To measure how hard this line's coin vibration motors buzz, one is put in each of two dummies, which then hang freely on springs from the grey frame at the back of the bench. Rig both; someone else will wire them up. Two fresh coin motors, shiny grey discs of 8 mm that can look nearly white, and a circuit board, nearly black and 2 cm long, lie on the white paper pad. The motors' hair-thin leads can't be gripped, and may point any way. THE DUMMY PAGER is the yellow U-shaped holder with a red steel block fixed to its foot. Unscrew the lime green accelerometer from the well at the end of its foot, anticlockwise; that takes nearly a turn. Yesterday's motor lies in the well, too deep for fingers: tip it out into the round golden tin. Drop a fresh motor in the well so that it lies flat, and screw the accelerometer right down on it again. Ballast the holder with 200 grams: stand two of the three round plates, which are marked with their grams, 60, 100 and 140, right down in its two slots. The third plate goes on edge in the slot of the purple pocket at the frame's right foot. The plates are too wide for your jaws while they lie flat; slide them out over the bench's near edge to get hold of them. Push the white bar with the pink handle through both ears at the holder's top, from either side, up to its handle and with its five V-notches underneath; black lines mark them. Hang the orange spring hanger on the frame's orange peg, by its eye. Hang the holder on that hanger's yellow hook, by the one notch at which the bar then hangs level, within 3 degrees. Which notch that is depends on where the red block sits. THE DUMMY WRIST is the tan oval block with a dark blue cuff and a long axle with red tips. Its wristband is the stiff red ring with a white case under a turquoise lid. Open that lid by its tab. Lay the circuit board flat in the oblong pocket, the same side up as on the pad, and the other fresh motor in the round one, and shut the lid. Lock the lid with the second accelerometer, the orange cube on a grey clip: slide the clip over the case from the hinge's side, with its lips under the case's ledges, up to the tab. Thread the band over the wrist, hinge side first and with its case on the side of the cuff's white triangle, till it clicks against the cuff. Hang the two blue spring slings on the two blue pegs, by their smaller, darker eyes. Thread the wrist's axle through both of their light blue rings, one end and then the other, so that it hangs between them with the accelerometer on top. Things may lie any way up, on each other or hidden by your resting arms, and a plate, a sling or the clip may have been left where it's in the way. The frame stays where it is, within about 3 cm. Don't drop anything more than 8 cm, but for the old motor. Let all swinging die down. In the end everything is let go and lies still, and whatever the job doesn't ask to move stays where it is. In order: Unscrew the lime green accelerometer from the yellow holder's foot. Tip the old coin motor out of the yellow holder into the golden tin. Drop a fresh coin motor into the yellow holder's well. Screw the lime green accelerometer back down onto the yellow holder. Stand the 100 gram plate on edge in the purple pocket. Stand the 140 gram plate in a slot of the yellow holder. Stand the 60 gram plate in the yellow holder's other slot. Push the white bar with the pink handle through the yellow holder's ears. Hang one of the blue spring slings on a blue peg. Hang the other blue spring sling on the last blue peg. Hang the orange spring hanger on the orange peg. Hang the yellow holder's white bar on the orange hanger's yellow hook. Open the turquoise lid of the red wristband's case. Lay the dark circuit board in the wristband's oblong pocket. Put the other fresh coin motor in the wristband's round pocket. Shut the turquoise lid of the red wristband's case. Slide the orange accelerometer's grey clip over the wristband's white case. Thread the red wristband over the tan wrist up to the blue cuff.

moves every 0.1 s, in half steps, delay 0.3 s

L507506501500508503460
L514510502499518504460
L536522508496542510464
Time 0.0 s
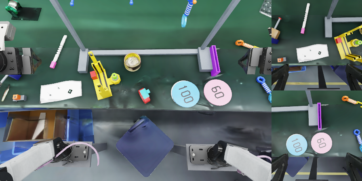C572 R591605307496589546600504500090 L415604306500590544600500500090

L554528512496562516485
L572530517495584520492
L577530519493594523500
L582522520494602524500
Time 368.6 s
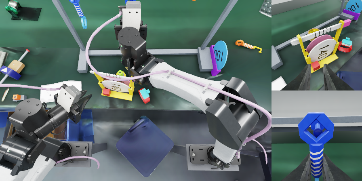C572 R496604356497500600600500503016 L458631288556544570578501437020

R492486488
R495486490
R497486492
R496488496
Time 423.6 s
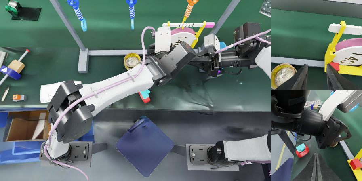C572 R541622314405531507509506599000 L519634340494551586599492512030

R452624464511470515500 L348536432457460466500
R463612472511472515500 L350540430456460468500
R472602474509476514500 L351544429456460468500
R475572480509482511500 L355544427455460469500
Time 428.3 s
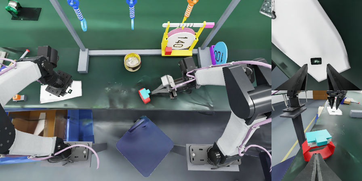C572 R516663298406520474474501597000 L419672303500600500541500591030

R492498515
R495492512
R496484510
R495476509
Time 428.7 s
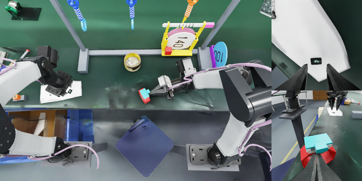C572 R513663298405519474474501597000 L419672303500600500541500591030

R495472506
R494470503
R493470502
R489472501
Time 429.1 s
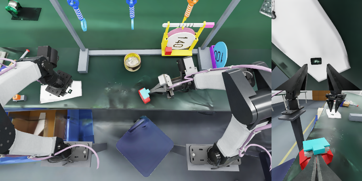C572 R513660298405519475475499597000 L419672303500600500541500591030

R484476496
R480480495
R478484494
R474486498
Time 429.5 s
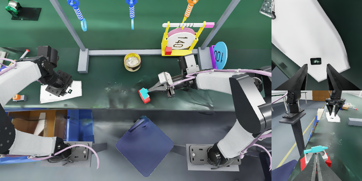C572 R512654298405519475474499597000 L419672304500600500541500591030

R475488501
R480494507
R482496511
R482498511
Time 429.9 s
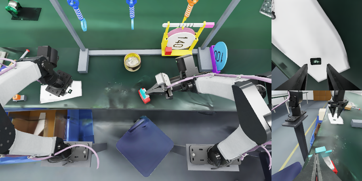C572 R509651295406520473473502596000 L419672304500600500541500591030

R480498507
R479498505506502500500
R480496507507502501500
R482496508507502501500
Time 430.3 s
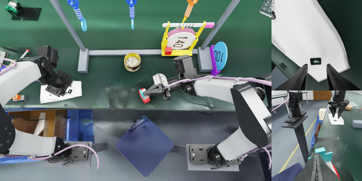C572 R507651294406520473474503596000 L419672304500600500541500591030

R486498509507504501500
R491498510507504501500
R493498513507504501500
R493498513507504501500
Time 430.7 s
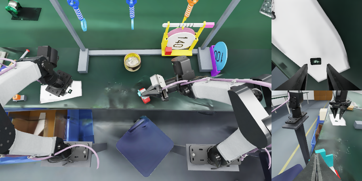C572 R505651293406520473473503596000 L419672304500600500541500591030

R493498513507504501500
R495498512507504501500
R495498509
R496500504
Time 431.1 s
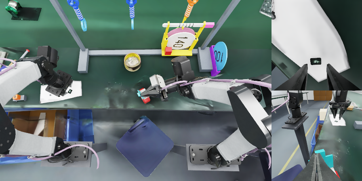C572 R504651293406520473473503596000 L419672304500600500541500591030

hold
hold
hold
hold
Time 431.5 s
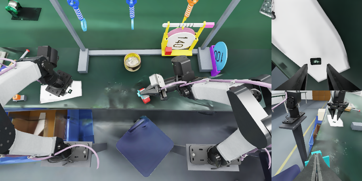C572 R504651294405520475475500597000 L419672304500600500541500591030

hold
R510500501 L500506497499494499500
R520500505 L501512496500490497500
R533496508 L501514496500490497500
R537490512 L500516494499490499500
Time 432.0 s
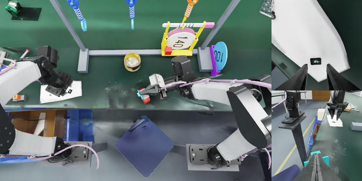C572 R504651294405520476475500597000 L419672304500600500541500591030

R536482514 L500514494499492499500
R524480506502494504500 L500512497499494499500
R521482500500494506500 L498510496
R520482496500494506500 L498510496
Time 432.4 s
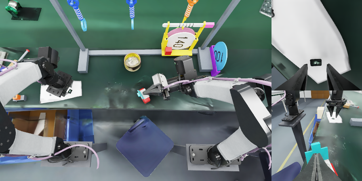C572 R508652295405522477476502597000 L419673303500600500539500592030

R521482500499496504500 L500510494
R520482502500496506500 L500510494
R516480504500496506500 L500512494
R516482501499498507500 L500512494
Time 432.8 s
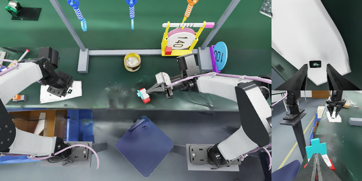C572 R511652296406523476475501597000 L419674304500600500538499592030

R511486499497498506500 L500514494
R508486500497498506500 L500514494
R506486500497498506500 L498512496
R504484504497498506500 L498508496
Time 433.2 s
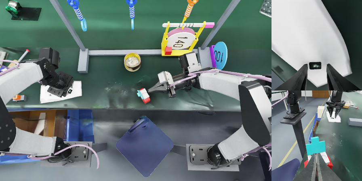C572 R512651297406523476475499597000 L419675304500600500538500592030

R504484504499498507500 L500506497
R503484506499500507500 L500504494
R503490503497500506500 L500504494
R501494499 L500504494
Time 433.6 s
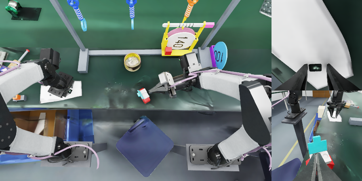C572 R513651296406523475474500597000 L419676304500600500538500592030

L501504496
hold
hold
hold
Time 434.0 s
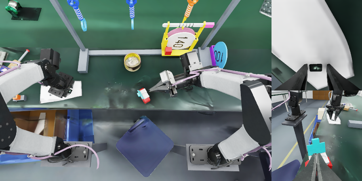C572 R513649297406521475474499597000 L419676303501600500537500593030

hold
L501504499
L500506497
L500506497
L500506497
L500506497
L500506497
L500506497
L501506499
L501506499
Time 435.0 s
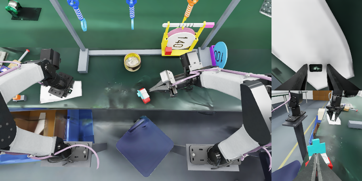C572 R513649297405520475474500597000 L419676303501600500537500593030

L500506497
L500506497
L500506497
L501506499
L501506499
L500506497
L503502497
L504498496
L504496496
L504494496
L504494496
L504494496
L504496496
L504498496
L504500496
L504502496
L504504496
L504506496
L504506496
L504506496
L504506496
L504506496
L504506496
L504506496
L504506496
L504506496
L504506496
L504506496
L504506496
L504506496
L504506496
L505502494
L508498494
L510496492
L510494492
L510494492
L510494492
L510496492
L510498492
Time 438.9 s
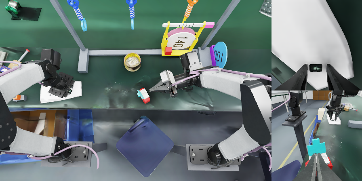C572 R513649297405520475474500597000 L419676303499600500536500593030

L510500492
L508502494
L508504494
L510506492
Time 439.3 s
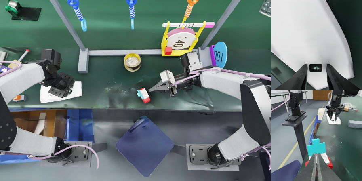C572 R513649297405520475474500597000 L419676303499600501536500593030

L510506492
L510506492
L508506494
L508506494
L510506492
L510506492
L510506492
L510506492
L508506494
L508506494
L510506492
L510506492
L510506492
L510506492498502496495
L508506494498502496495
L508506494497502494492
L508506494497502494492
L508506494497502494492
L507506495498502496492
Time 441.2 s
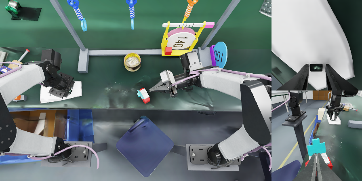C572 R513649297405520475474500597000 L419676303498600501536499593025

L507506495497502497492
L507506495497502497492
L507506495497502497495
L507506495497502497506
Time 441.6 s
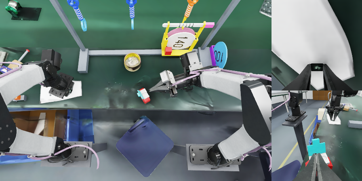C572 R513649297405520475474500597000 L419676303499600501536499593018

L507506495
L507506495
L507506495
L507506495
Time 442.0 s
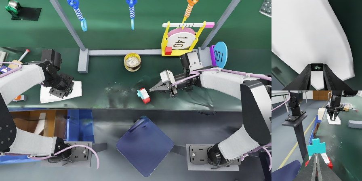C572 R513649297405520475474500597000 L419676303499600501536499593018

L507506495
L507506495
L507506495
L507506495
L507506495
L507506495
L507506495
L507506495
L507506495
R509496505497504497500 L507496495
R517492511495510493500 L507486495
R541480524489526485500 L507468495
R559468533483538477500 L507450495
R581460545477552468500 L508420494497508497500
R593458553470560462500 L499392507506512503500
R600464551463566458500 L516378509510538504500
R601468549458570457500 L537380498509562505500
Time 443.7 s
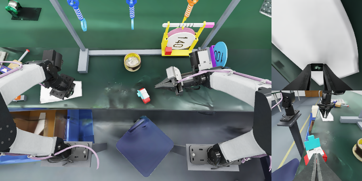C572 R520645301404526488488503599000 L422675300502600496537503593018

R599466552460568458500 L569394487505580507500
R599466552463566458500 L587404485503588506500
R591470546464562462500 L604414487506588505500
R587476539467558465500 L610418492507584504500
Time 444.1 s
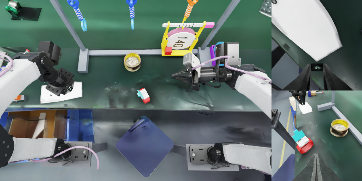C572 R536637309411544515523514596000 L428661301503600498554500584018

R575480531470550470500 L619424495507580504500
R568480527475544474500 L622430500509576502500
R555482523482536478500 L626444501507574504500
R546486521484532482500 L628454503507572504500
